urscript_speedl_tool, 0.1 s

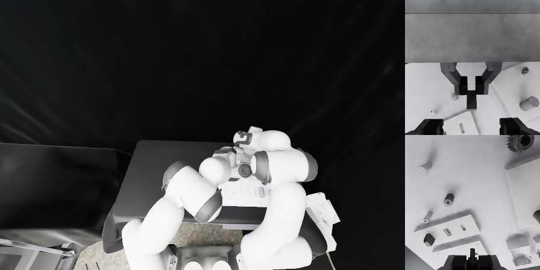R 294 988 582, -21 85 -48, 92 0 -39, 10. L 275 963 536, 20 85 48, 92 1 -39, 47. Camera 1089, 1 75 66, 100 -1 0

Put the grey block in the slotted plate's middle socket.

speedl(in_tool([0.000, 0.000, 0.000, 0.00, 0.00, 0.00]), a=5) # right
rq_move(255) # right
speedl(in_tool([0.007, 0.001, 0.065, 0.00, 0.00, 0.00]), a=5) # left
rq_move(97) # left
